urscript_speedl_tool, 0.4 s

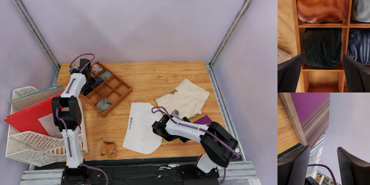R 312 855 274, 78 50 37, 45 -86 23, 50. L -327 908 589, -39 85 35, 67 0 74, 65. Camera 979, 1 85 52, 100 -2 0

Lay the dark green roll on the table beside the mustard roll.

speedl(in_tool([0.000, 0.000, 0.000, 0.00, 0.00, 0.00]), a=5) # right
rq_move(109) # right
speedl(in_tool([-0.015, -0.004, 0.023, 0.03, -0.05, 0.02]), a=5) # left
rq_move(69) # left
